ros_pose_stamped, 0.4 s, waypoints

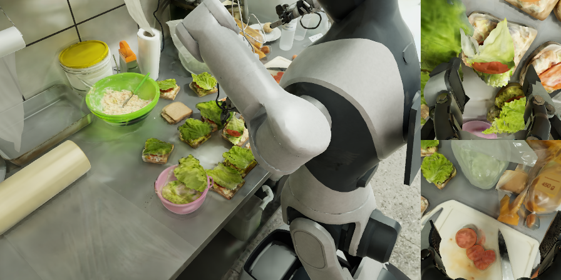R 460 -446 252, 78 32 -53, 37 -93 -1, 121. L 320 -41 64, 0 0 -100, -94 -35 0, 69. Camera -176 673 872, 46 -53 -72, -76 -65 -1
right_pose: {position: {x: 0.4598, y: -0.4456, z: 0.2524}, orientation: {x: -0.861, y: -0.162, z: -0.473, w: 0.096}}
right_gripper: {position: 0.1206}
left_pose: {position: {x: 0.3196, y: -0.0413, z: 0.0636}, orientation: {x: -0.822, y: 0.569, z: 0.000, w: 0.002}}
left_gripper: {position: 0.0689}

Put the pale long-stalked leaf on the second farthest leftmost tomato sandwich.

left_pose: {position: {x: 0.3189, y: -0.0421, z: 0.1059}, orientation: {x: -0.823, y: 0.567, z: -0.023, w: -0.016}}
left_gripper: {position: 0.0802}
